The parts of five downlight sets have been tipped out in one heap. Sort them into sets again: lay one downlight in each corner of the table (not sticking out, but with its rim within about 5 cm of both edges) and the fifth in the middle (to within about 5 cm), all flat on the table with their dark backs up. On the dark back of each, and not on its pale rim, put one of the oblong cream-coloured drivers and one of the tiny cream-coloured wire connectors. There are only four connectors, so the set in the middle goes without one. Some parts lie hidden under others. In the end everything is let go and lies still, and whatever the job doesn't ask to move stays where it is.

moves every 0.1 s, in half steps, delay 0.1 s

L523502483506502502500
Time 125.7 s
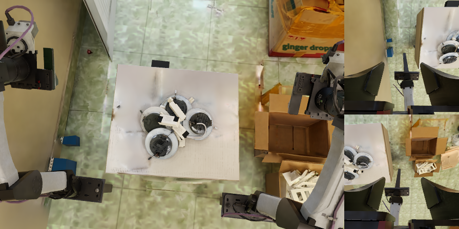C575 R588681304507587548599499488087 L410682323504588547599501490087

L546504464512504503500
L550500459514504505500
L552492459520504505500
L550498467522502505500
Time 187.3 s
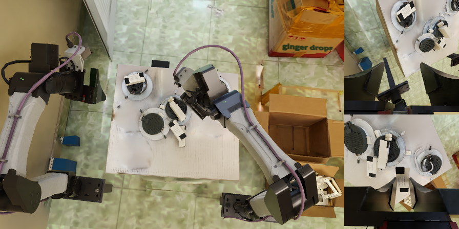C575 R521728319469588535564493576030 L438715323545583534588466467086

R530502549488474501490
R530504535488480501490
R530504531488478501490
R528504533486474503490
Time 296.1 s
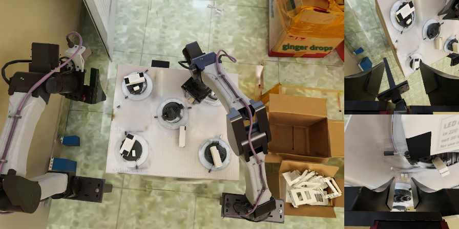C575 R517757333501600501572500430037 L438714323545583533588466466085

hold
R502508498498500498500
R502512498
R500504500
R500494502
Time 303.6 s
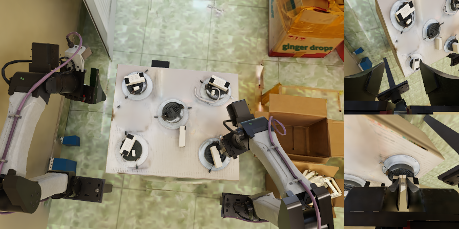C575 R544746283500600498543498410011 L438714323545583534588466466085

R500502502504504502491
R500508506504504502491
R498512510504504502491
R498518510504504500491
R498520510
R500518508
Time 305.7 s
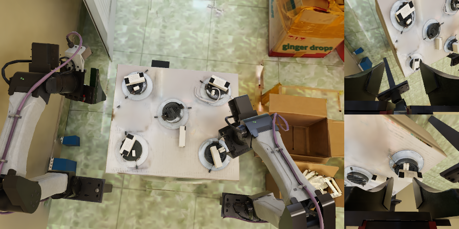C575 R545738287498600505546505411048 L438714323545583534588466466085

R539440522524456501505
R533438528530450501508
R530436533534446502506
R528436537536444502509 L528500491500494506500
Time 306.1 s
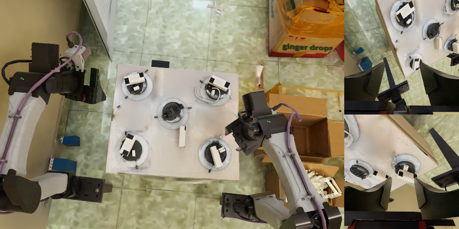C575 R550732290497599513560512421056 L438714323545583534588466466085

R524434541536444504506 L555500479503488512500
R516446535532456502500 L551500479503488512500
R512448533530460503505 L555504483504484510500
R512448533532462502505 L556512493504480510500
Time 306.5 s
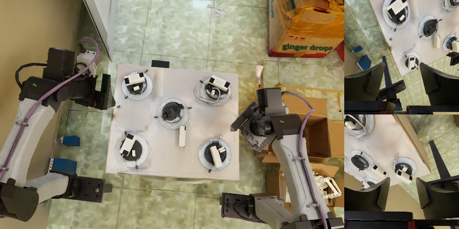C575 R554727293492597521577520439065 L447714318542585533589469467085

R516442539534464504500 L568520493503480512500
R516440543536464504506 L576528490503482514494
R514440543538462504506 L570534497503478514494
R512440543540462502500 L566548501501476516500
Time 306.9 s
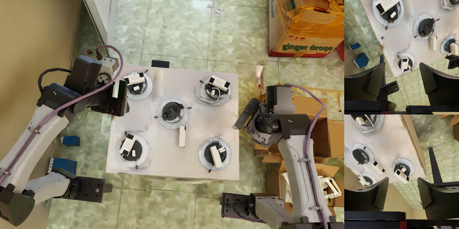C575 R557722296486595527584526453073 L459716313535587534592474470080

R510448540534470502500 L548546508499478514500
R510448540534470502506 L553538509503478512490
R512446539534468502506 L565528509506480510490
R516446541534464502500 L582524506508482510493
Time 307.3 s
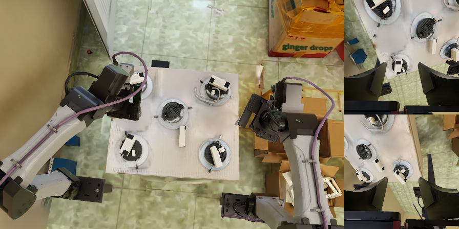C575 R559719299481593532589530466079 L468722310527590533595480477071

R512454535530472503500 L565514513510484505500
R510460532526470503505 L563510515510482505490
R511464527522468503505 L569512511510482505490
R515460529522466503500 L582520502508482510494
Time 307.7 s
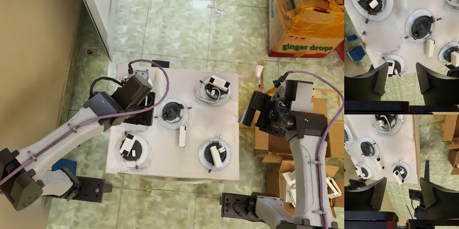C575 R561715301475590537592534480083 L477726308521592534597485481061

R518466531524464503500 L585534488505484514490
R515474529526462501500 L577538484505482518490
R515480529526464501500 L565536485503480520493
R514488531526466501500 L561536483503480520492
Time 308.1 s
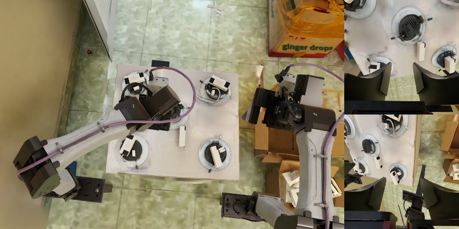C575 R564714304469587538594535496083 L492732304515593534598490484051

R514494535526470501500 L561536483503480520493
R514498537526472499500 L559534483503482520495
R510494534524480499500 L553534483505484520500
R507490528522486499500 L539532486505486518500
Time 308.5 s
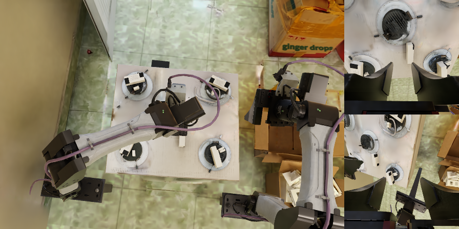C575 R566716306464585538593535509083 L504737300508594534599495490044

R503488524518492501500 L527530489505488518500
R503488520516494501500 L516526491503490516500
R503488518514496501500 L508528498503494514500
R503488516512496501500 L500530502503496512500
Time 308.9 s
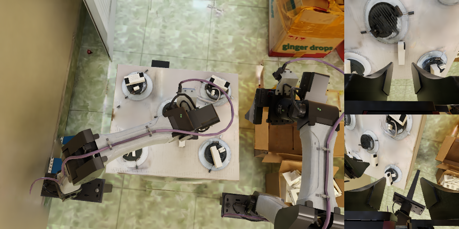C575 R566715307464584539593535512083 L510740298504594534600498494044

R503488516512496501500 L500532504502498510500
R503488516512498501500 L502532504502498508500
R503488516512498501500 L500534506502500508500
R503488516512498501500 L498536506500500508500
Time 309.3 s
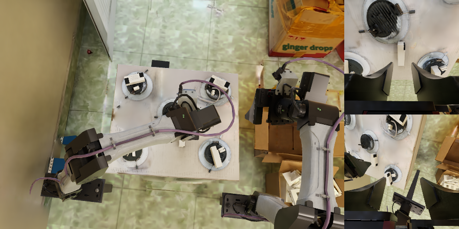C575 R566715307464584539593535512083 L509741298503594533600499495044

R503488516512498501500 L494540504498502508500
R503488516512498501500 L494540502498502508500
R503488516512498501500 L494538500498502508500
R503490514510498502500 L494536500498502508500
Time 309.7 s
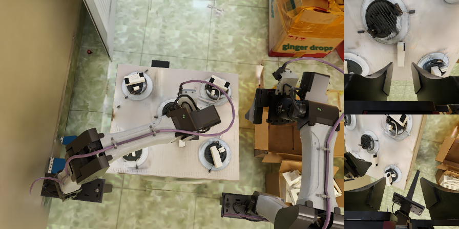C575 R566715308463584541593535513083 L510742298503594533600499495044

R503492512508498502500 L494534500498502508500
R502494506506498500500 L494534500498502508500
R500494504 L494534500498502510500
R500494504 L494532500498502510500
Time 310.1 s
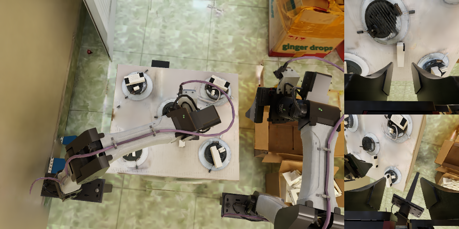C575 R566715309463583542593535514083 L510742298503594534600499495044

R500496504 L492532500498502510500
R500496504 L494530500498502508500
R500496502 L494530500498502508500
R500496502 L494530500498502508500
R500496502 L494530500498502508500
R500496502 L494530500498502508500
R500496502 L494530500498502508500
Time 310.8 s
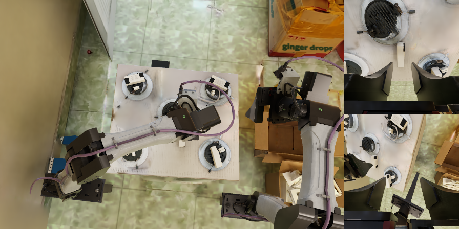C575 R566715309463582542593535514083 L510743298503594533600499495044

R500496502 L494526500498502508500
R500496502 L494518498500502506500
R500496500 L494508500
R500496500 L496502500
